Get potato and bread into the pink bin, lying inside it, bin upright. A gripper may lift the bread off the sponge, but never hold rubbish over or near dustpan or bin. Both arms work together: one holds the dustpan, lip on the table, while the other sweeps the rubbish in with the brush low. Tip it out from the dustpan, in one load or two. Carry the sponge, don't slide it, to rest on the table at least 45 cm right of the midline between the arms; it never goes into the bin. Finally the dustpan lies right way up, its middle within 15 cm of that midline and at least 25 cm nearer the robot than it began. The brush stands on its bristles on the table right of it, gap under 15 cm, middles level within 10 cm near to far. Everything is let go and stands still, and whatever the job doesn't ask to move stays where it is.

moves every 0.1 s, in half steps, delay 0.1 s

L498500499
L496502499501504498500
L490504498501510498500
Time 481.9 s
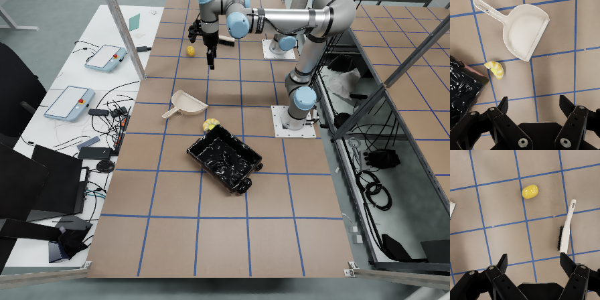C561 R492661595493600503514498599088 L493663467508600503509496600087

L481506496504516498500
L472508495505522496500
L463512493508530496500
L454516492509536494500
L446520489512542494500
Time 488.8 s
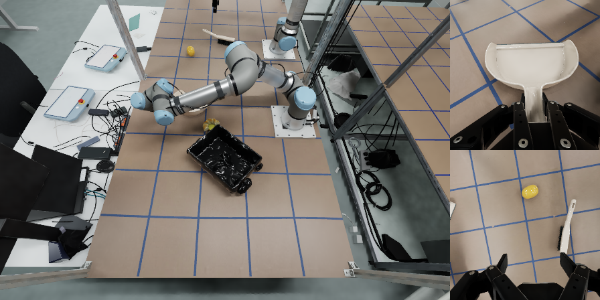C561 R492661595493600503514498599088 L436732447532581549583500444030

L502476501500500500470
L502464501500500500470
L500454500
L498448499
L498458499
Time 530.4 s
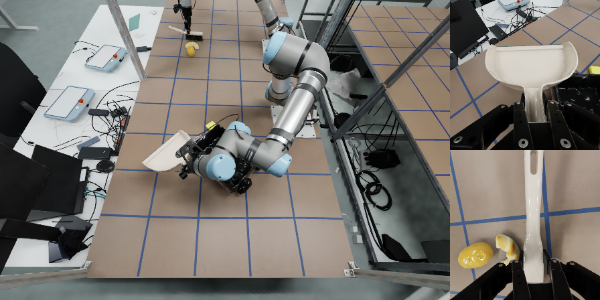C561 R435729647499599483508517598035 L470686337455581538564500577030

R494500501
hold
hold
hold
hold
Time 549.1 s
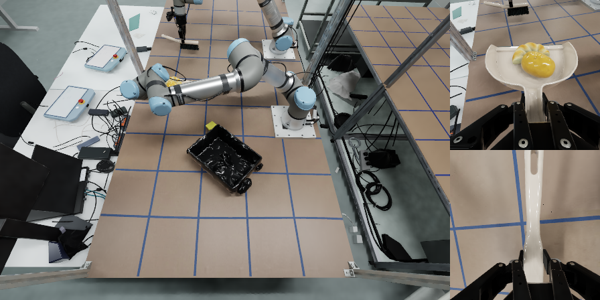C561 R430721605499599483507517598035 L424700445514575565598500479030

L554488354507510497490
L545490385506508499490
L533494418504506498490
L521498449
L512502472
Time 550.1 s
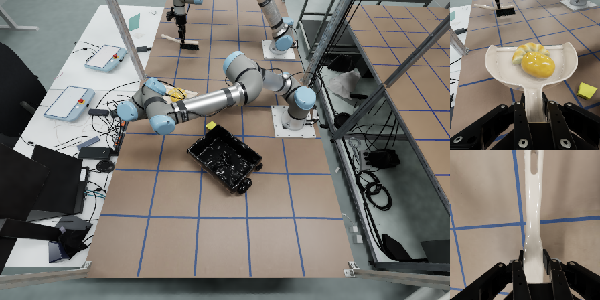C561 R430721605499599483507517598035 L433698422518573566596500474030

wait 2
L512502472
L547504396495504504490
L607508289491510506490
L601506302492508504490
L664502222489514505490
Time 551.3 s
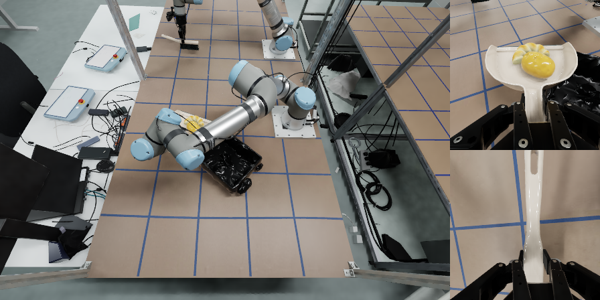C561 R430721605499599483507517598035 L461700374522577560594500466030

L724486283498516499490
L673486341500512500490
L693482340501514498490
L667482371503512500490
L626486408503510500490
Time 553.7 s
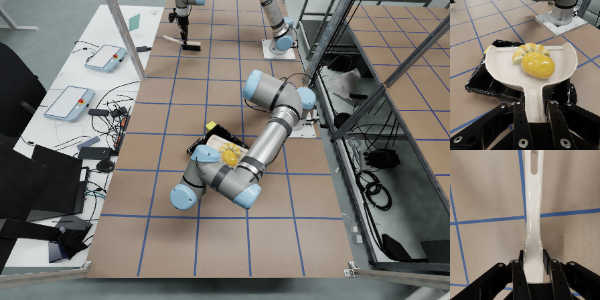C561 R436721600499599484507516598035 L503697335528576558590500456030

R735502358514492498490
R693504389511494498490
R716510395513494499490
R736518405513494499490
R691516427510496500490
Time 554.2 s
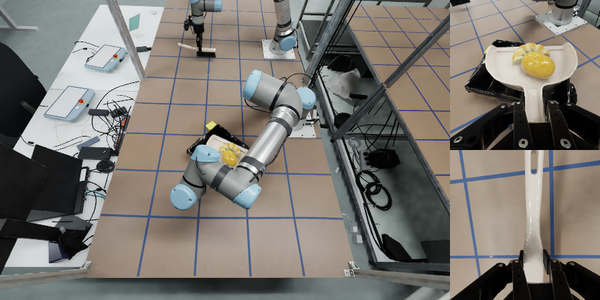C561 R466721581501600490504510599035 L503697335528576558590500456030

R715522431512494501490
R727530442512494501490
R740536451510494502490
R736538464510494502490
R708536476510494502490
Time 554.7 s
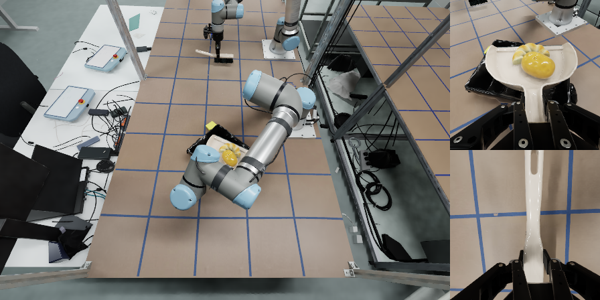C561 R500724571501600496501504600035 L503697335528576558590500456030

R660530485508496503490
R603520492506498502490
R561514497
R530508499
R514504500
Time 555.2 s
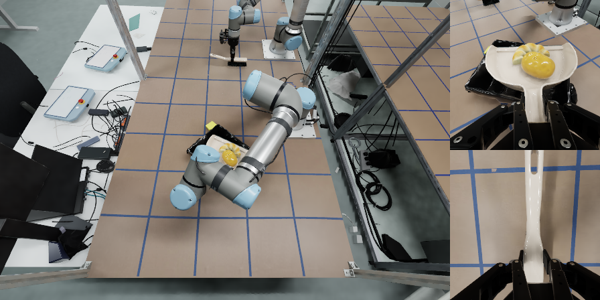C561 R522728568500600500499500600035 L503697335528576558590500456030

R506502499
hold
hold
R500510500
R500528500
R500538500
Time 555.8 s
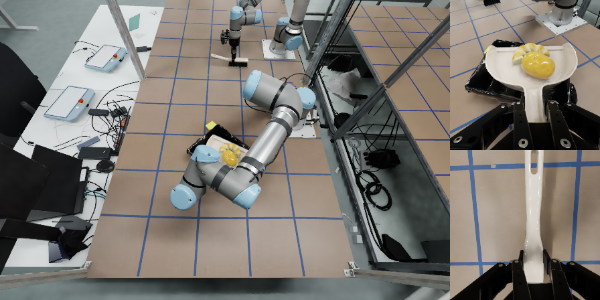C561 R523729568500600500499500600035 L503697335528576558590500456030

R500536500
R500526500
R500516500
R500508500
R500504500
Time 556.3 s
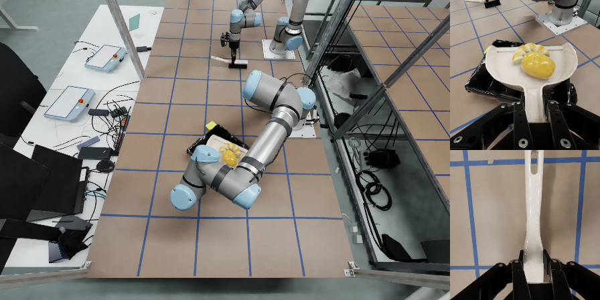C561 R523733568500600500499500600035 L503697335528576558590500456030

hold
hold
hold
R500500500500500500540 L490502493492500504490
R500500500500500500540 L480502486485500507490
R500500500500500500540 L471504482478500511490
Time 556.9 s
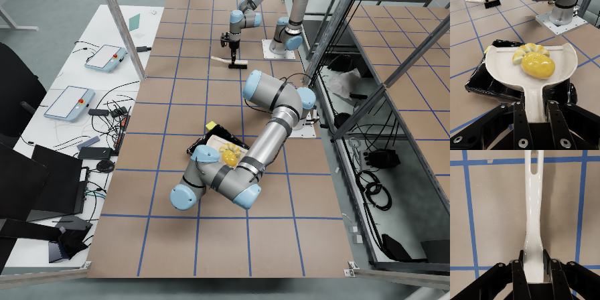C561 R523733568500600500499500600035 L502698335528577558590500456030

R500498500500500500540 L465500477471500514490
R500498500500500500540 L471496489463500518490
R500496500500500500529 L483492500458500522490
R500492500500500500515 L495488514455500522490
R500490500500500500513 L504486525455500522490
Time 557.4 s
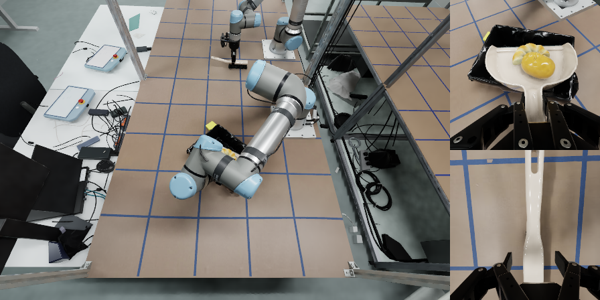C561 R523733568500600501499499600078 L498698333522587545590500456030

R500482500500500500506 L510482531458500522490
R497478500 L515480535459500520490
R497474500 L516478536462500520490
R497470500 L517478534463500518490
R497470500 L517476534463500518490
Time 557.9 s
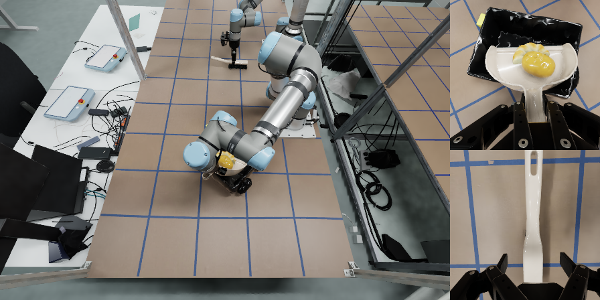C561 R523731568500600501499499600088 L500696337512596525590500456030

R497468500 L516474533463500518490
R498468499 L516472533466500517490
R498468499 L514470532466500517490
R498468499 L515468530466500517490
R498470499 L515468530466500517490
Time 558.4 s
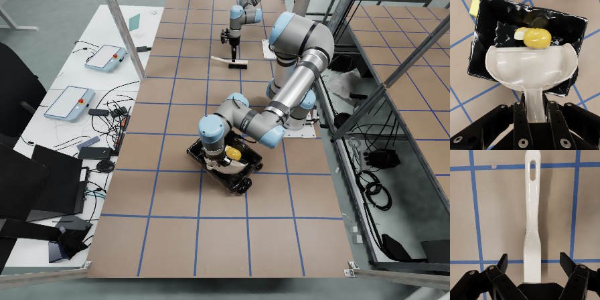C561 R523727568500600501499499600088 L502692342503600507590500456030

R498470499 L515466530466500517490
R500470500 L515466530466500517490
R499468502 L514464529463500518490
R499468502 L512464528462500520490
R497468500 L509460521466500517490
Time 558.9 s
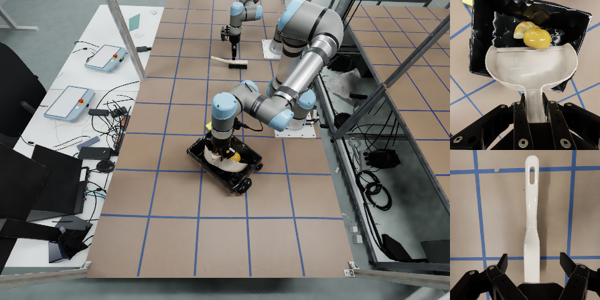C561 R523722568500600501499499600088 L504687346494599489590500455030

R497468500 L507458515472500515490
R497468500 L504454508480500511490
R498468499 L502452504488500506490
R498470499 L500452500492500504490
R498470499 L498452499
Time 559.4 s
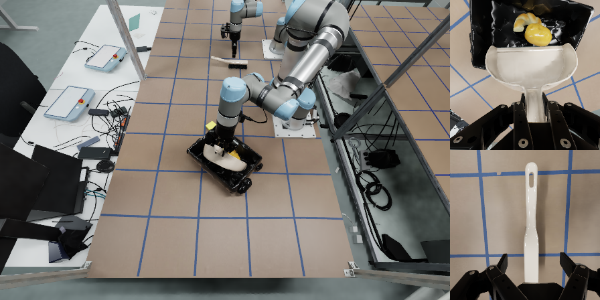C561 R523718568500600501499499600088 L505681348487596476589500455030

R498478499 L498462499
R498484499 L498474499
R500490500 L500484500
R499494502 L499490502
R499496502 L499494502
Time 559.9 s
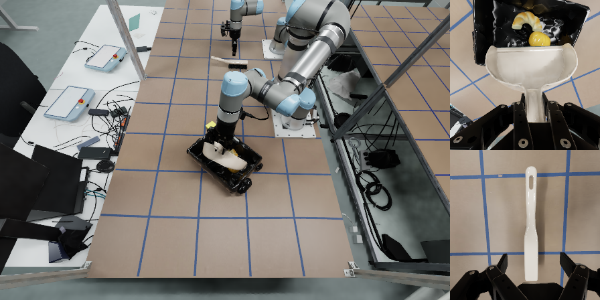C561 R523715568500600501499499600088 L505677348487596475589500455030

L499494502
L500496500
hold
hold
hold
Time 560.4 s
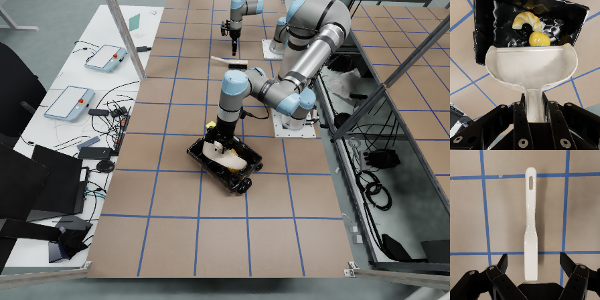C561 R523714569500600501499499600088 L505676348487596474589501455030

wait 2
R496500492497500500500
R481496475496504499500
R461490448490512498500
R435486412485520494500
R411482376479528492500
R389482338474534489500
R373486302470540484500
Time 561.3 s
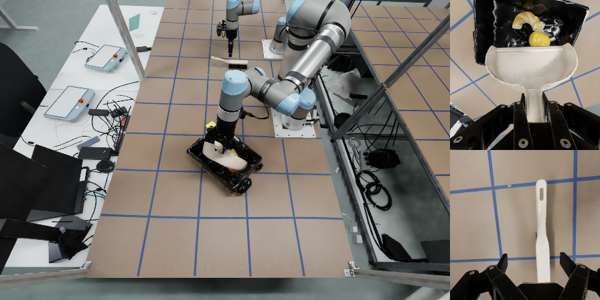C561 R516713560501600495506505600088 L505676348487596474589501455030

R362492268466546479500
R396496311474538482500
R396504290473540476500
R398514269474544472500
R422514313477534477500
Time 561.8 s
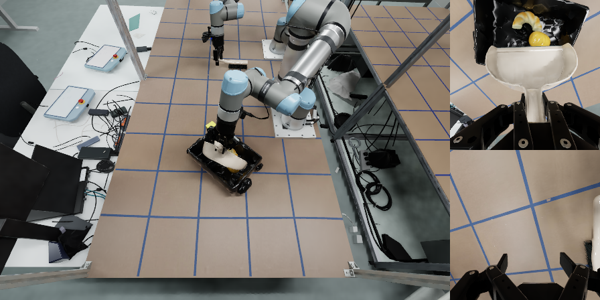C561 R498711530507597479528519594088 L505676348487596474589501455030

R421524283476540471500
R430536260474542464500
R447532304480534469500
R455542280479538463500
R465554265480540456500
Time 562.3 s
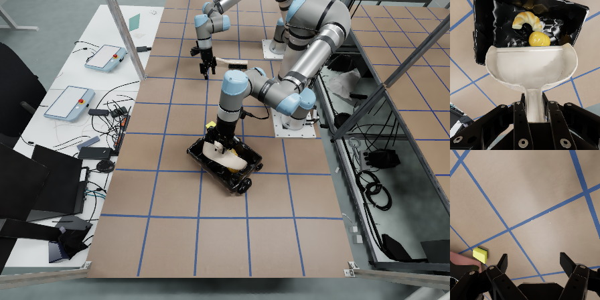C561 R485715498516592464550524583088 L505676348487596474589501455030

R477566244479542451500
R488556295484532460500
R502562296487532456500
R516566303488530455500
R526570303489530453500
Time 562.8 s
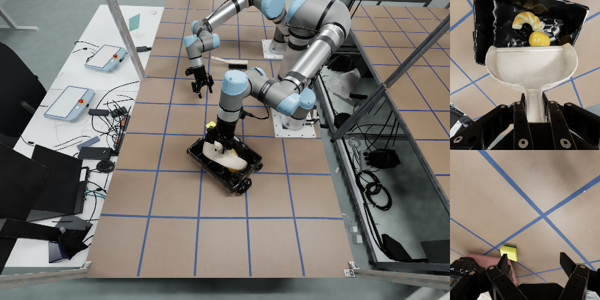C561 R481723465527583452569518570088 L505676348487596474589501455030

R537572313490528451500
R542568334492524455500
R541558365495520462500
R535544402497514473500
R527530438498508482500
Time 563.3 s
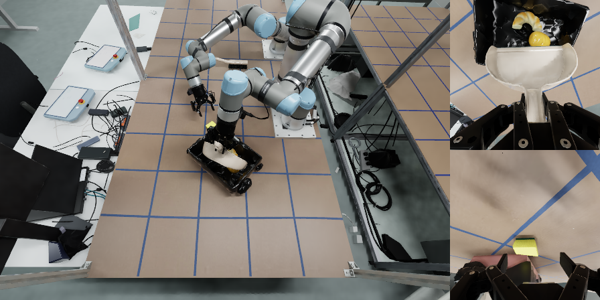C561 R486732439537574443581505559088 L505676348487596474589501455030

R518518464498504489500
R511512481500502493500
R508506489
R506504495
R505504496
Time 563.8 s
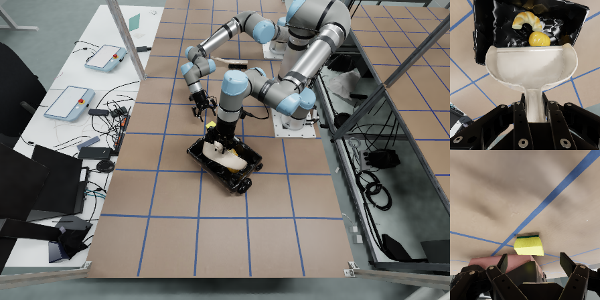C561 R488735433540571442582500557088 L505676348487596474589501455030

R505504496
R504502498
hold
hold
hold
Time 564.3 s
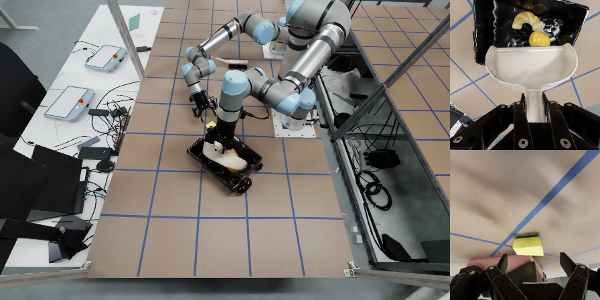C561 R488735433540571442582499557088 L505676348487596474589501455030

hold
R507516483
R524546446499496502500
R534562428499494502500
R531556436499494502500
R522540455
R513524475
R506512487
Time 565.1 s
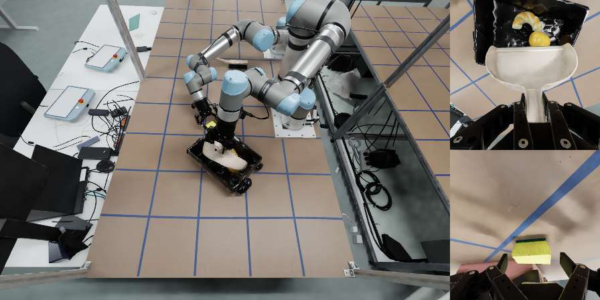C561 R492742425541571443581500558088 L505676348487596474589501455030

R503506495
R501504498
hold
hold
hold
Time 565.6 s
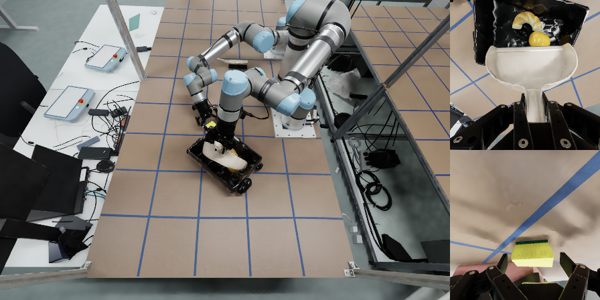C561 R493743424542571443581500559088 L505676348487596474589501455030

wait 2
R500498500500500500460 L500490500503500500490
R500498500500500500460 L499478502
R500498500500500500460 L499470502516500492490
L500466503526500487490
R500498500500500500460 L500468503538500480490
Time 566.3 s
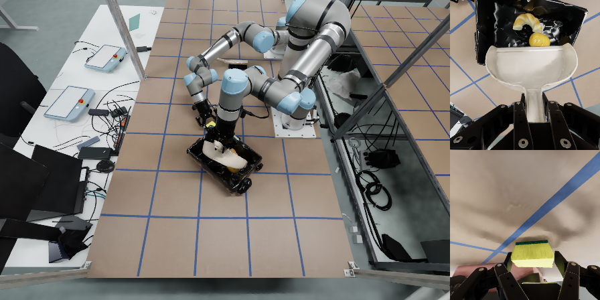C561 R493743424542571443581500559066 L505674348488596477589501455030

R500496500500500500460 L502474504549500476490
R500494500500500500460 L502478504553500474490
R500492500500500500460 L504480505557500472490
R498482499500500500460 L504482505556500473490
R498476499 L504484505553500474490
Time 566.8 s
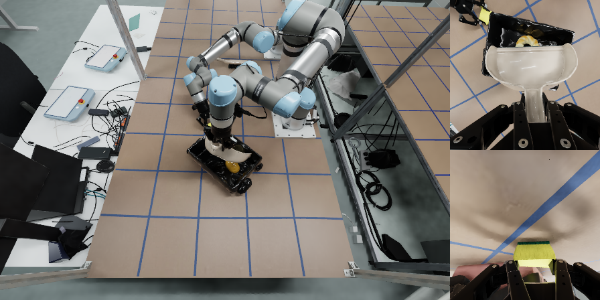C561 R493743424542571443581500559049 L505670349500600500590500455030

R498472499 L502486504545498478490
R498466499 L502482504545498478490
R498460499 L502478504548498477490
R500456500 L503470502541500480490
R500452500 L503464502536500484490
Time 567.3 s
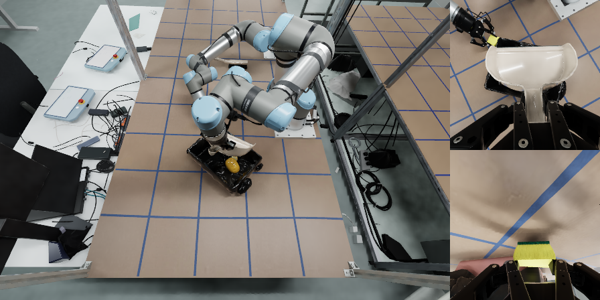C561 R493739424542571443581500559049 L506668349512596525590500456030

R500450500 L502460501522500489490
R498450499 L502458501515500493490
R498460499 L500468500508500496490
R498472499 L500478500
R500482500 L500488500
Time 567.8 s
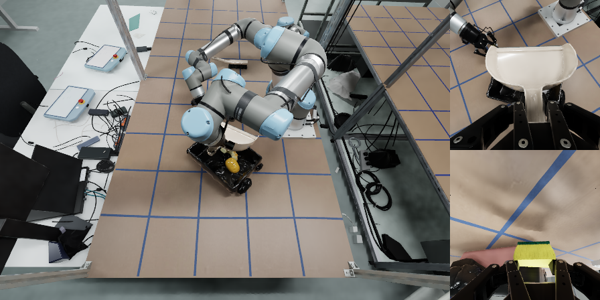C561 R493733424542571443581500559049 L506662350518591537590500456030

R500490500 L500494500
R500494500
hold
hold
hold
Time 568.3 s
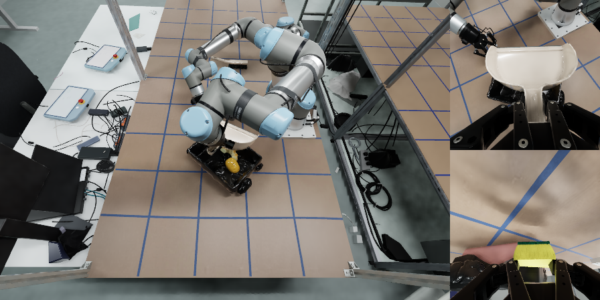C561 R493730424542571443581500559049 L506661350518591537590500456030

hold
R500504500
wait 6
R488502511
R454502544500504500490
R402502597502510501490
R342500668503518502490
R360494651503516502490
R323492713503522502490
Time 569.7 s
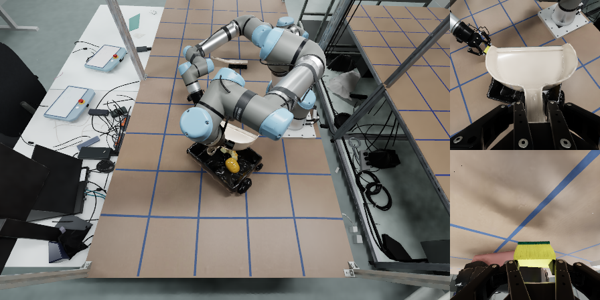C561 R483732433540571442583499556049 L506661349518591538590500456030

R365492667502516501490
R330492740503524502490
R370492692502518501490
R341492777503526502490
R379492720500520503490
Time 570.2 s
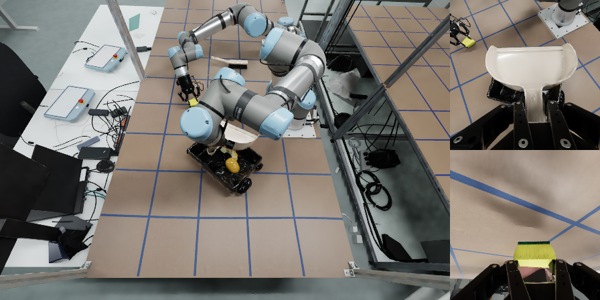C561 R460732463533572440588499547049 L506661350518591537590500456030

R359492811503528502490
R395492746500522503490
R426492688502516501490
R420492766502522501490
R442492711502518501490
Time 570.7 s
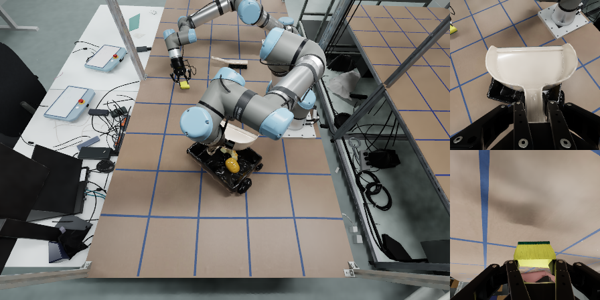C561 R442732500525573437593499536049 L506661350518591537590500456030

R437492825502528501490
R455492762502522501490
R471494700502518501490
R484494775500524500490
R493494715500518500490
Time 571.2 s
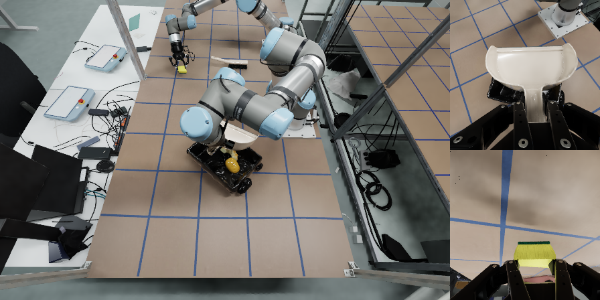C561 R434731538518574435597499526049 L506661350518591537590500456030

R515494819500528500490
R519494754500522500490
R553494824500530500490
R549494750499524502490
R586494801499532502490
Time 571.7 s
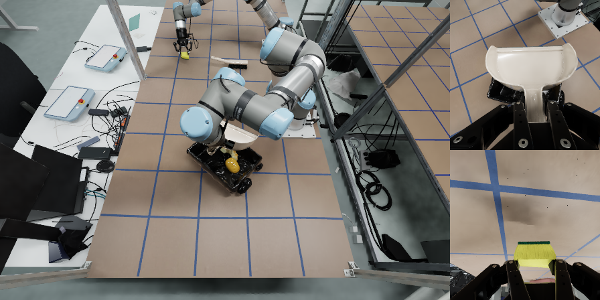C561 R436731578510574433599498513049 L506661350518591537590500456030

R572494727499524502490
R612496765499530502490
R590496698499522502490
R628496725497528500490
R656498733496532502490
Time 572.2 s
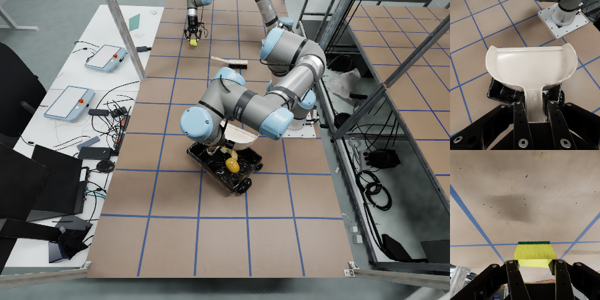C561 R448731616501573432600499499048 L506661350518591537590500456030

R634498685496526502490
R652498680496528502490
R655500658496526502490
R657500642496526502490
R642500618496524502490
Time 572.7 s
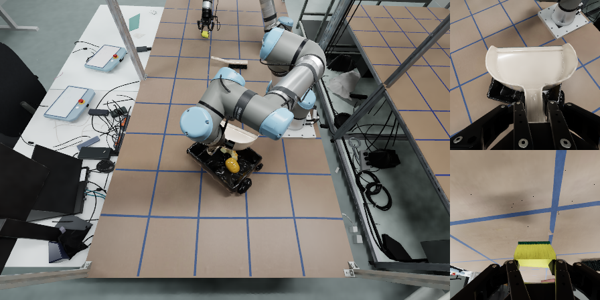C561 R470732645490572431599499485048 L506661350518591537590500456030

R611500586498518503490
R574498552499512502490
R542498530499508502490
R521498515
R510496510
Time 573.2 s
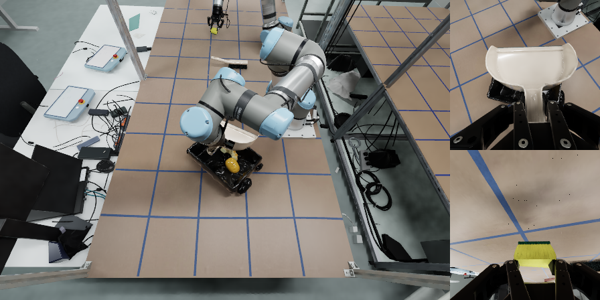C561 R485732657484571431597499476049 L506661350518591537590500456030

R504496505
R502496504
hold
hold
hold
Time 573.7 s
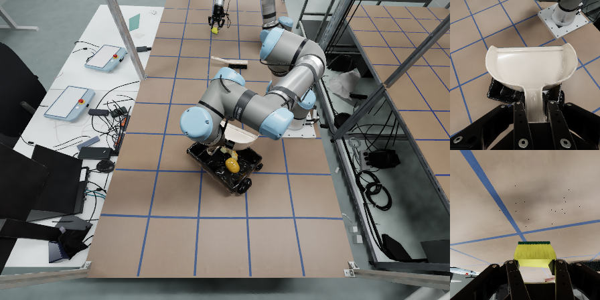C561 R486732658483571431597500475049 L506661350518591537590500456030

R498522499
R498568499
R498590499
R500582497
R500560497
R500536497
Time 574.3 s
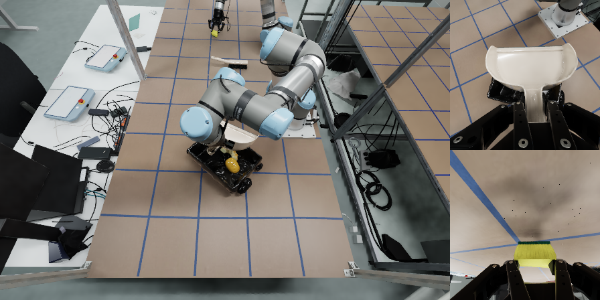C561 R486739659482571431597500475049 L506661350518591537590500456030

R500520497
R500510497
hold
hold
R500494500
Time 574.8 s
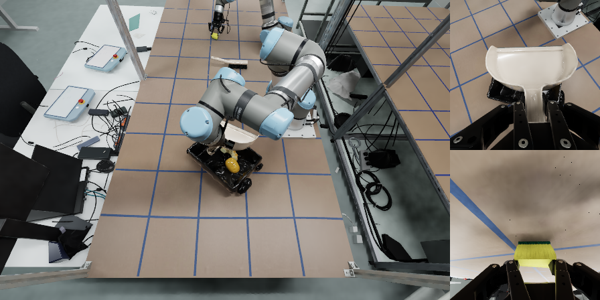C561 R486743658483571431597500475048 L506661350518591537590500456030

R500494500
R502494501
R500494503
R500494503
R499496502
R499498502
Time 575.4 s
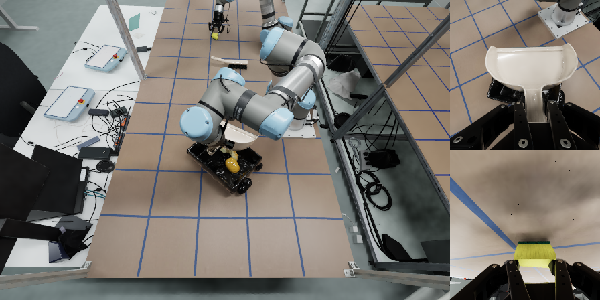C561 R486743658483570431597500475048 L506661350518591537590500456030

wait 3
L495504504
L482514519499498502490
L461530546499496502490
L436550580499492504490
L414568618499488504490
